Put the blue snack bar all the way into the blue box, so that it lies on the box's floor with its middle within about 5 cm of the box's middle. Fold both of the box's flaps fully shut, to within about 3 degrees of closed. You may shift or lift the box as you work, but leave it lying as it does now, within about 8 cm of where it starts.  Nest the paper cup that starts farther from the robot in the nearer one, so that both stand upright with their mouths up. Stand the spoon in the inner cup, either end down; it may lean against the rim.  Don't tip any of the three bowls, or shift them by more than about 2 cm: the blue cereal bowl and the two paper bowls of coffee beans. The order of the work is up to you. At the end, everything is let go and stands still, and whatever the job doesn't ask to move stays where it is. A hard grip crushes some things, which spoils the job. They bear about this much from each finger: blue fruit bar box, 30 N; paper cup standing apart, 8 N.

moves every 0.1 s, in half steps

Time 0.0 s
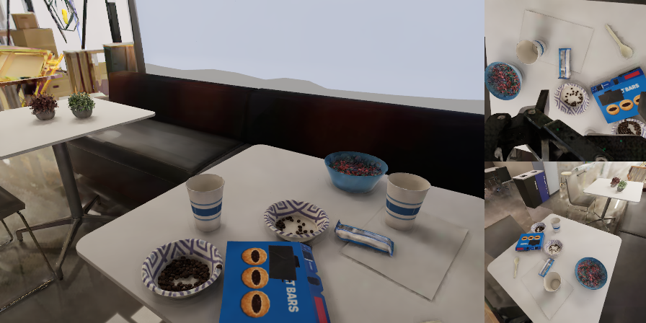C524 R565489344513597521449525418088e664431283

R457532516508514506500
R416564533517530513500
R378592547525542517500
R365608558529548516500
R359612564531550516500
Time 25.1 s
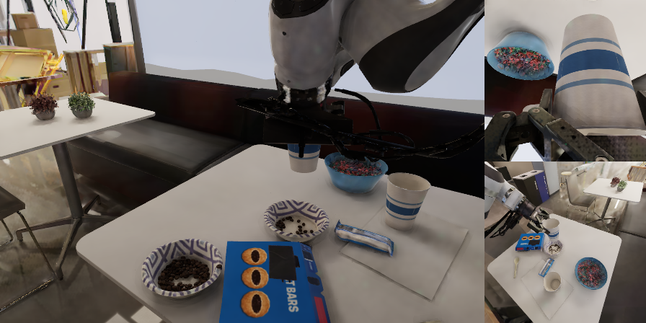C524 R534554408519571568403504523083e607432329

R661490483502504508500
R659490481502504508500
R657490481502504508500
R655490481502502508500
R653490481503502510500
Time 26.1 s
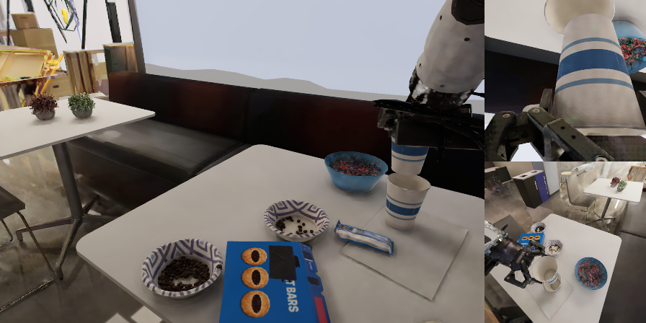C524 R589555406525570567405503531083e633423312

R523524487500498508500
R500510492500498508500
R492504496500496508500
R492504498500496508500
R492504498500496508500
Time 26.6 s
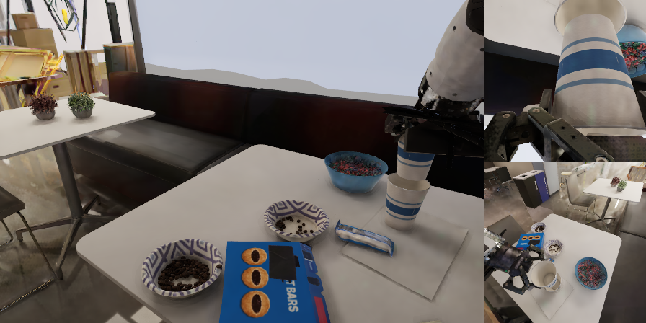C524 R591557405523570567405502531083e633423312

R496504498500498506500
hold
hold
hold
hold
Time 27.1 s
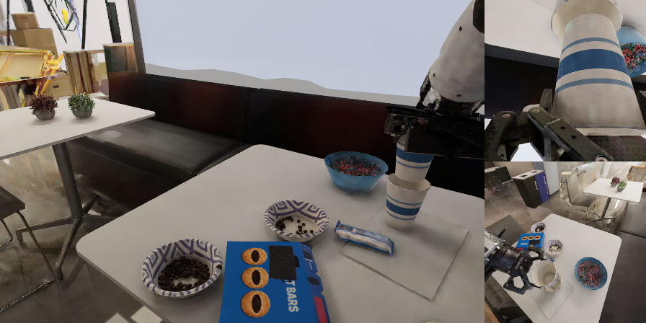C524 R590557405521571567405500530083e633423312

hold
R504526504
R509552510
R508586508
R502612504
R494614504
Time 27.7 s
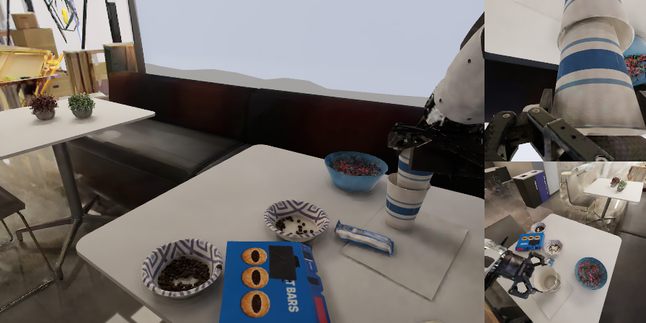C524 R593567404520570568404499529083e629424319

R489608511
R487588515
R487570517
R487546517
R487528515
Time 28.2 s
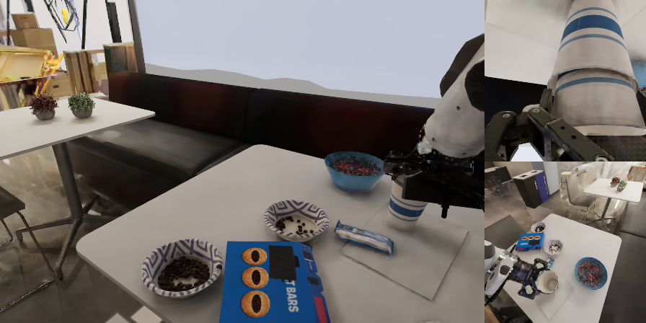C524 R593580403521572566405499530083e620428331

R487514515
R487506513
R489504513
R489504511
R488506509
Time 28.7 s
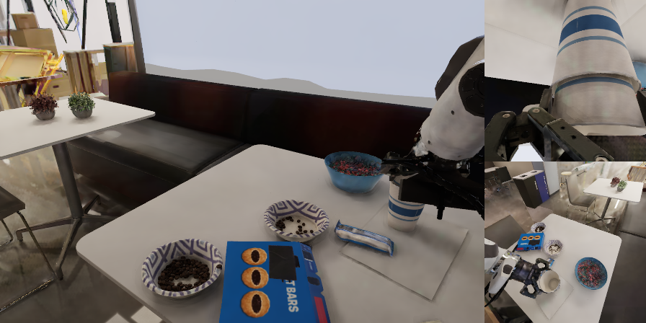C524 R592580405521571567405500531083e618429333

R490506505
R494504502
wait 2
R502502496
R502502496
R502502496
R502502496
R502502496
R502502496
R502502496
R502502496
R502502496498500500505
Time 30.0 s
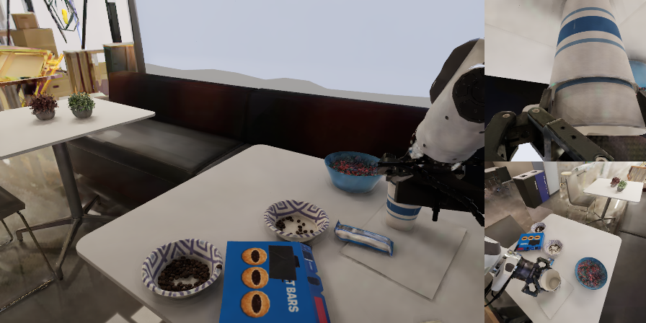C524 R591581406521570568405500530083e617430334

R502502496498500500505
hold
hold
hold
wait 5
R495494480
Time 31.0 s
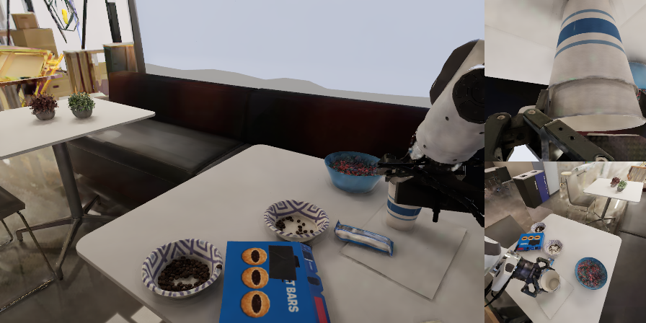C524 R591581405521570568405500530088e617430333

R488492461
R480468437
R474446421
R459440408489480487460
R451436405481460477460
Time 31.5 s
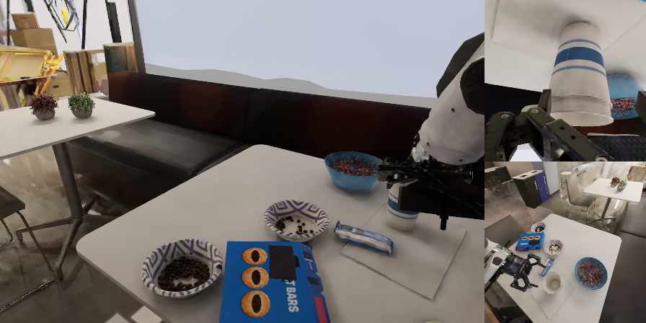C524 R585578392520574564404503527079e619427326

R443452409470442468460
R441468413464432460460
R439482417460428456466
R437494417457424454475
R435500415455422454485
